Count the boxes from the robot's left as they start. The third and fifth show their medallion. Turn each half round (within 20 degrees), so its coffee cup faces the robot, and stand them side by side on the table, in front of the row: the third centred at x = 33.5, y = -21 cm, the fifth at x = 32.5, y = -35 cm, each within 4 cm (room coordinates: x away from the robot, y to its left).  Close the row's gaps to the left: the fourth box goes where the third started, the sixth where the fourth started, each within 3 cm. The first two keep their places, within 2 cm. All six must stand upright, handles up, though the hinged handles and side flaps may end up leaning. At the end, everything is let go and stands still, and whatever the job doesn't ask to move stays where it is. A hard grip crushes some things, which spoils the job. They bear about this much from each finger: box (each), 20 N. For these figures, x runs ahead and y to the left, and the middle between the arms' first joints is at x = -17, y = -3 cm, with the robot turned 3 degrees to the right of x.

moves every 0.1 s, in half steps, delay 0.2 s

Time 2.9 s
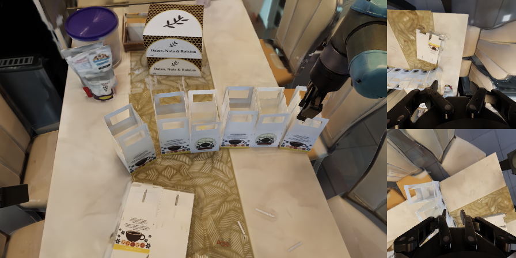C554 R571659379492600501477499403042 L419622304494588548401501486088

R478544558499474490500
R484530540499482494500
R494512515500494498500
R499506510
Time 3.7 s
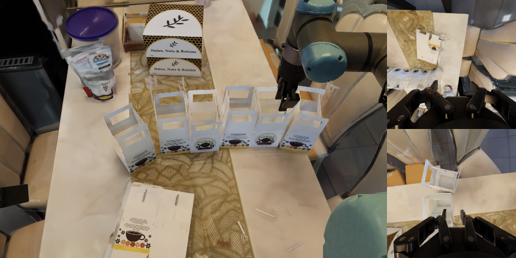C554 R566669393500600500501500400042 L419622304494588548401501486088

R502520498
R502544498
R502556498
R501564504
R501560506
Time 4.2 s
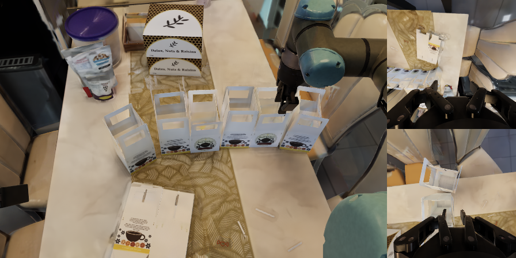C554 R566675393500600500500500400042 L419622304494588548401501486088

R501550508500500500477
R501538506500500500477
R499520504500500500462
R500508502500500500478
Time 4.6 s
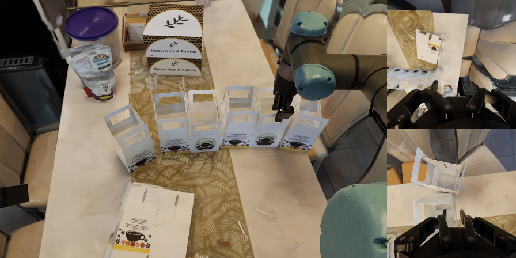C554 R566684394500600500500500400025 L419622304494588548401501486088

R500502498500500500484
hold
hold
hold
